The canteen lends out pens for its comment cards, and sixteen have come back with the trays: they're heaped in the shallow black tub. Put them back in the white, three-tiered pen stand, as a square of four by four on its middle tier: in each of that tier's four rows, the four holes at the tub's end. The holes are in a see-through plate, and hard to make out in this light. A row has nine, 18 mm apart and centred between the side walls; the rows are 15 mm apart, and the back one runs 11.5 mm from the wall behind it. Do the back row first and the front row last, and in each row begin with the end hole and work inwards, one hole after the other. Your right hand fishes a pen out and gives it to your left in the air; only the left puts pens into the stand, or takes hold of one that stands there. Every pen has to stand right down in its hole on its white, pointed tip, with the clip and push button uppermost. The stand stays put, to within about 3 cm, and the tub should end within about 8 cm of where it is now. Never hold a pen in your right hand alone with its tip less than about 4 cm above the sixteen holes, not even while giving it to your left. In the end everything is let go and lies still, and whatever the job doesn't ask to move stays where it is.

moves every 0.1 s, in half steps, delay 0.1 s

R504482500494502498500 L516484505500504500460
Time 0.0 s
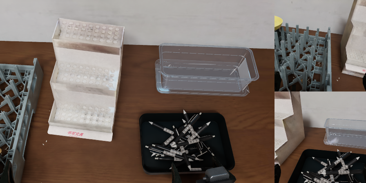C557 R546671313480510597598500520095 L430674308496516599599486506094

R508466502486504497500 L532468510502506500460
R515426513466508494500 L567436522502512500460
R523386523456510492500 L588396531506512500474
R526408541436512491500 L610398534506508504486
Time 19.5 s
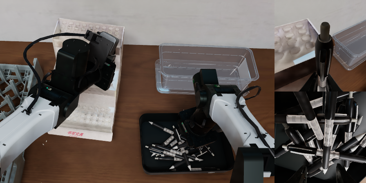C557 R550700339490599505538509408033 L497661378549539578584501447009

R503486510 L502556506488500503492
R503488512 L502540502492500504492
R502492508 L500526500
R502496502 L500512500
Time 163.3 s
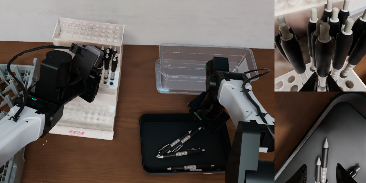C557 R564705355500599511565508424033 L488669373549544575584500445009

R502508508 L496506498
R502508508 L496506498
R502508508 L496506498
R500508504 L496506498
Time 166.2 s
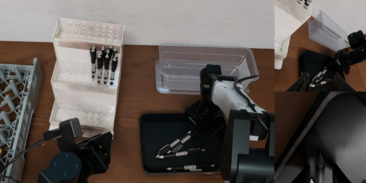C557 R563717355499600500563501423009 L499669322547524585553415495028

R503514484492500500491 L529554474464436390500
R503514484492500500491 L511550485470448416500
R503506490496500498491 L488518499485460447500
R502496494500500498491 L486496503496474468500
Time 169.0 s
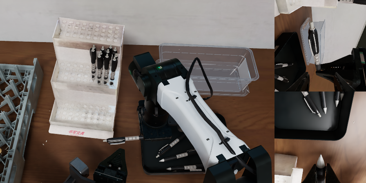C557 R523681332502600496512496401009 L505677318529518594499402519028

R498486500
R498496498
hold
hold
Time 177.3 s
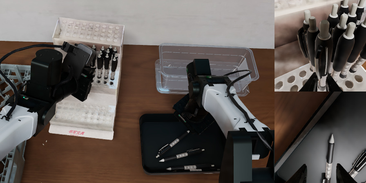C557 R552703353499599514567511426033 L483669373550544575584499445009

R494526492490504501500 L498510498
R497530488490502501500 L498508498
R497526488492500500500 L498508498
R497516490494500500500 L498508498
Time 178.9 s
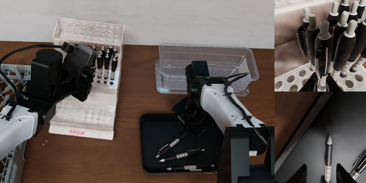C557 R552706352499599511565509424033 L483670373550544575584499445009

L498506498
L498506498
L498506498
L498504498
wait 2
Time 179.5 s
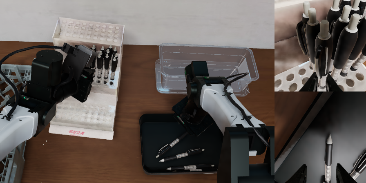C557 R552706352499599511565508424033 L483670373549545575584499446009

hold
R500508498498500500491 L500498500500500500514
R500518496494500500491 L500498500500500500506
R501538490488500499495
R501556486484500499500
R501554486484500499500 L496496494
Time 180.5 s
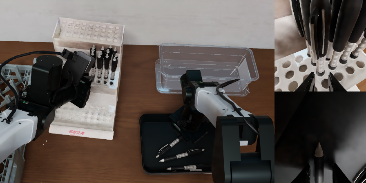C557 R552717348500600499565499424024 L481675369548549573584497446015

R500510496 L461416400505488478513
R500510496 L496438384493472450507
R500510496 L523466377480454425500
R500510496 L549496372467440398500
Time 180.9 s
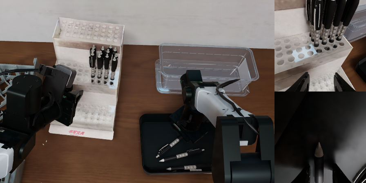C557 R552717348500600499565499424024 L477666349547542578588481457028

R500510496 L555510373460432382500
R500510496 L552516387457424370500
R500510496 L549518401457420362500
R500508496496500500475 L556526429459424360500
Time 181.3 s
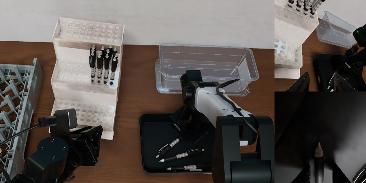C557 R552717348500600499565499424024 L493671325547530583568428488028

R500508496496500500475 L559536451461426360500
R504508496496500500491 L541544476464438388500
R504508498496500500491 L523538487473448412500
R504500500500500500491 L502502504487462441500
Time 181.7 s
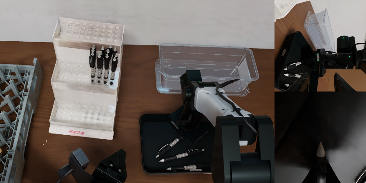C557 R552717349499600500565500424009 L505679317537522590517403517028

R504490504 L500484508496476464500
R504462506506500500491 L501468512501486476500
R501434512512500501491 L510468509505492484500
R492398506514506501491 L514470507505496488500
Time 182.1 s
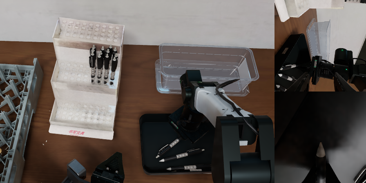C557 R552717347500600497565498424009 L503680317530521593503402521028

R480364505520512501491 L516472505504498492500
R450338497524528501491 L512480503504500494500
R427332488526542501491 L506488502
R405344479524556501491 L504494500
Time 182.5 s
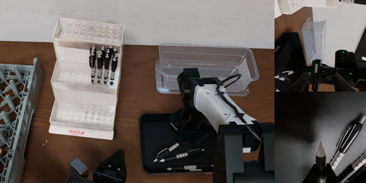C557 R548706340501600492560493420009 L504677318530518594499402519028

R397358470520566503491
R389370478520572503491
R387378486520572503491
R406394499522562503491
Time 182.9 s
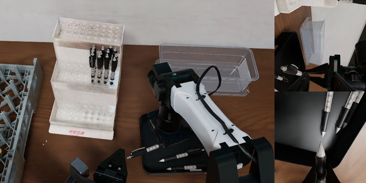C557 R528690331503599490535489407009 L505677318530518594499402519028

R428410504520552505491
R461434510518538507491
R481450515516524507491
R491458514514514507491
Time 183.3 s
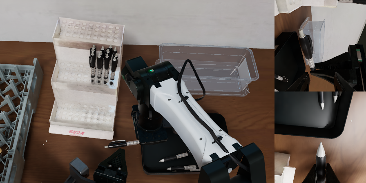C557 R520684330503600493517492402009 L505677318530518594499402519028

R491458514514508507491
R491458514514504507491
R491458514514504507491
R493464510512502507491
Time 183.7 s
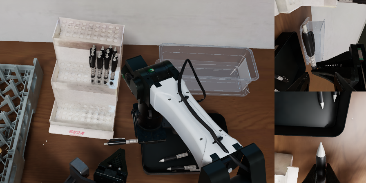C557 R520683330503600494513494401009 L505677318530518594499402519028

R496470506510500505491
R498474502508500504491
R498480502506500502491
R498488500
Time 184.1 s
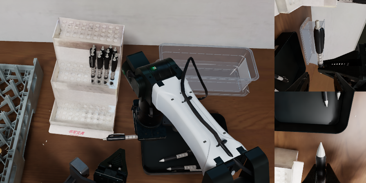C557 R519680331501600498512498401009 L505677318530518594499402519028

hold
hold
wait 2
L514502531500500496500
L527504562500502492500
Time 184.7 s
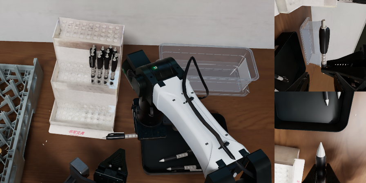C557 R519679331500600498512498401009 L506677319530517594499402518028

L523506553500502494500
L508508528
L502504508
L500502506
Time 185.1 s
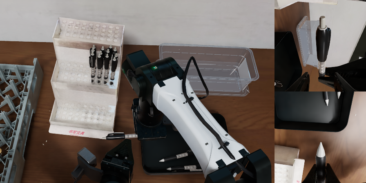C557 R519679331500600498512498401009 L509677325530516594497402518028

L498502508
L496502508
L498502506
hold
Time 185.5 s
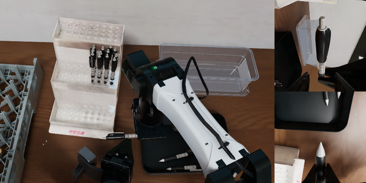C557 R519679331500600498512498401009 L509677325531516594496402518028

L503502512
L507504524
L508504528
L509504525
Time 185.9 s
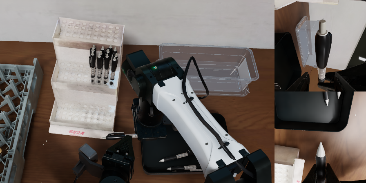C557 R519679331500600498512498401009 L509678328530516594496402518028

L505502514
L504500506
hold
hold
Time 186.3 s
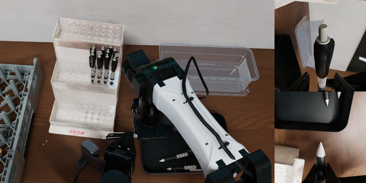C557 R519679331500600498512498401009 L510678330531516594496402518028

L500500500500500500472
L500500500500500500472
L500498500500500498492
L500498500500500498492
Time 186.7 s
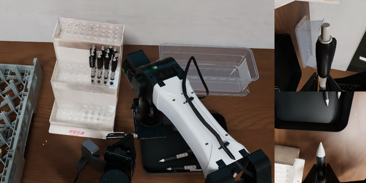C557 R519679331500600499512499401009 L510679330531517594497402519009

L500498500500500500492
hold
hold
R500502500500500500515
R500502500500500500515
R500502500500500500512
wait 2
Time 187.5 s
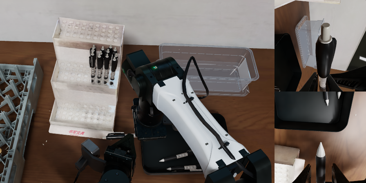C557 R519679331500600499512499401023 L510678330531517594497402519009

hold
R502488498504498502500
R504472496508498504500
R520458493520478507500 L488500497
R537446490530458508500 L478500493
R571468488534418498510 L456490496503504514492
R597500489537388484510 L438480495506510528492
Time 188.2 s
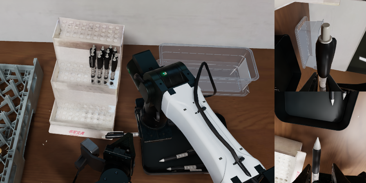C557 R522672330494599513528514405028 L508678331531517594497402518009

R617532488534364466505 L431462510517520561492
R619542484533350454500 L441452519523530589492
R615540484531346444500 L455446524530542610492
R611538484533346438500 L471438526538552620492
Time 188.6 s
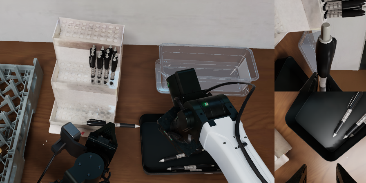C557 R538676330495596528574523437032 L496672335531522592528405514009

R591532483527368441500 L482422533545560623492
R573528484519388447500 L488416531551566623492
R539520486508424464500 L486416531556568621492
R515512491503452480500 L486416533558570619492
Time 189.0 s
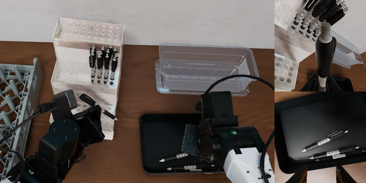C557 R552681329498591540599506491032 L488663342538531587578438488009

R504508494500474492500 L492420546553564603492
R502504496500486498500 L497420556549558587492
R502504496500492500500 L523450565537544558492
R500504496 L540490570520530537492
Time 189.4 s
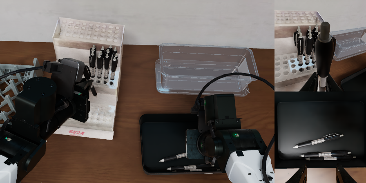C557 R553681328499591541600499505032 L484647354547531583588492454009

R500504496 L557528561507520522492
R498504498 L561538553501512512492
R498502498 L550532539502506506492
L547518527
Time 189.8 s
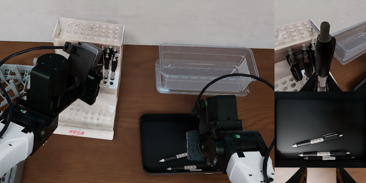C557 R553682328498591541600499507032 L491653364550535579585500447009

L529508514
L520500507
L512502505
L512502505
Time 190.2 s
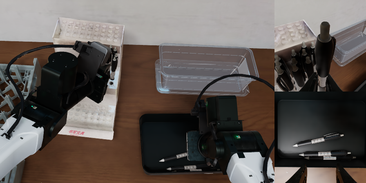C557 R553682328498591541600500507032 L494653365551534579584500446009

L512504503
L512504503
L510504503
L506504502
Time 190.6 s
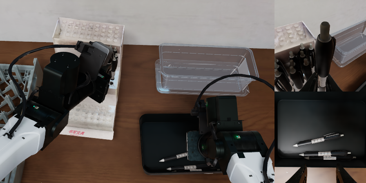C557 R553682328498591541600500507032 L495653365551534579584501446009

hold
hold
hold
hold
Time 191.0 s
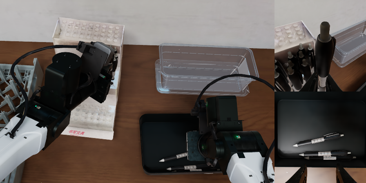C557 R553682328498591541600500507032 L495654366551534579584501446009

R496510504496514508500 L502506502
R492518508493530514500 L502512504498502500492
R479540515483562527500 L502528506494500502492
R469564522474590537500 L504540506492500504492
R458574530468614542500 L504552508490500503492
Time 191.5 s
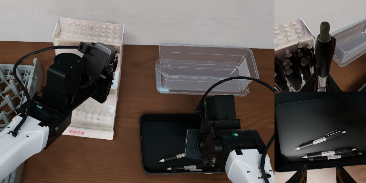C557 R552688328497594534598509483032 L496657367550536579584501446009

R454566538470632542500 L504560508488500505492
R456562542474638539500 L504560506488500505492
R456566538474640533500 L502558506488500505492
R464556532479616525500 L502542502490502503492
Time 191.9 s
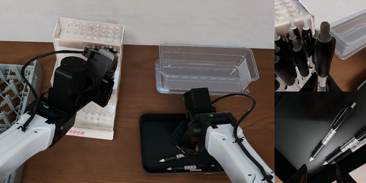C557 R546700331497598518565515425032 L496667368549542576584500446009

R470544528485592517500 L500528502494502502492
R479522523493558510500 L500512500
R483508521498532506500 L498506500
R485502517500514502500
